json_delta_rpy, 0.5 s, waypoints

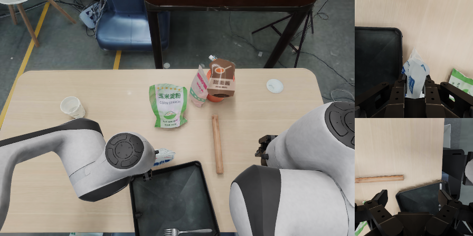R 335 -245 320, 0 -1 -100, -100 -3 0, 85. L 382 70 154, 16 3 -99, 94 30 16, 21. Camera 230 -49 882, 39 4 -92, 7 -100 -1

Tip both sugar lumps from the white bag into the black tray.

{"left": {"position": {"x": -3.6, "y": 0.6, "z": 26.6}, "rotation": {"roll": -1.2, "pitch": 0.8, "yaw": 0.4}, "grip": 0.24}}
